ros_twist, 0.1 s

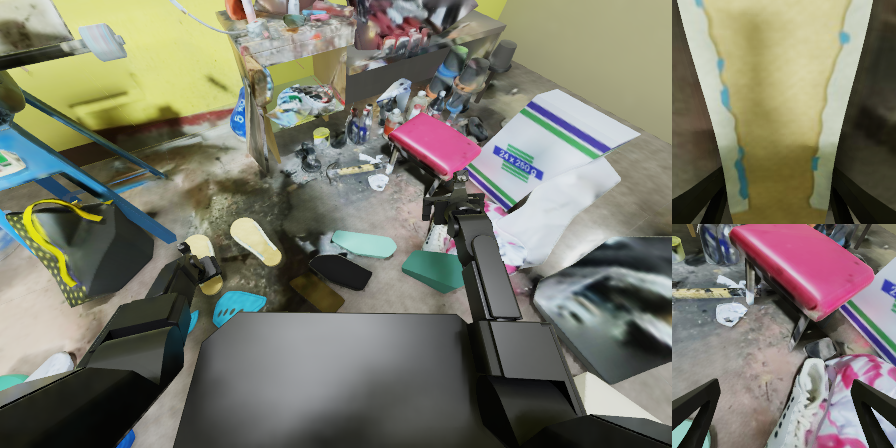R 605 -279 263, 84 -10 -53, -2 -99 17, 99. L 452 466 17, 18 12 -98, 57 -82 0, 69. Base. Camera 218 25 777, 51 0 -86, 1 -100 0

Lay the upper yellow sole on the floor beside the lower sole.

right_twist: {linear: {x: 0.000, y: 0.000, z: 0.000}, angular: {x: 0.00, y: 0.00, z: 0.00}}
right_gripper: {position: 0.099}
left_twist: {linear: {x: 0.018, y: -0.011, z: 0.011}, angular: {x: -0.02, y: -0.05, z: -0.05}}
left_gripper: {position: 0.050}
cmd_vel: {linear: {x: 0.000, y: 0.000}, angular: {z: 0.00}}
